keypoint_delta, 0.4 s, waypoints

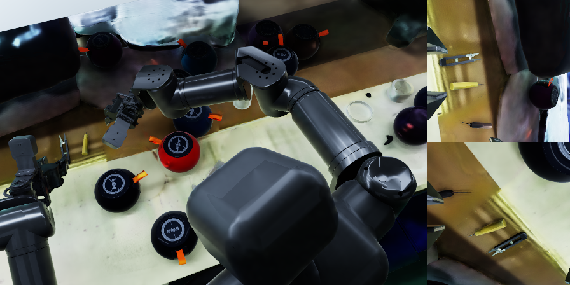R -302 903 587, -52 84 17, -80 -55 26, 25. L -438 871 443, -11 61 78, 99 0 13, 45. Camera 1020, 0 87 50, 100 0 0

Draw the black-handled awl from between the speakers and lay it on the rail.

R500481499501502498494496500 L500500500504500501495500499
